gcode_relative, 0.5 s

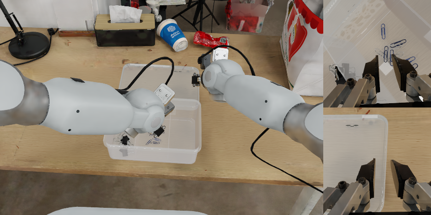R 826 -126 59, 66 10 -74, 5 -99 -9, 24. L 644 28 41, 50 -1 -87, -58 -75 -32, 18. Camera 8 -15 865, 66 1 -75, 4 -100 1

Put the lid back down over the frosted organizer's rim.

T1 G91 G1 X0.0 Y0.0 Z0.0 A0.0 B0.0 C0.0 S24.9
T2 G91 G1 X-3.5 Y22.3 Z74.4 A-5.4 B-1.3 C5.9 S24.8
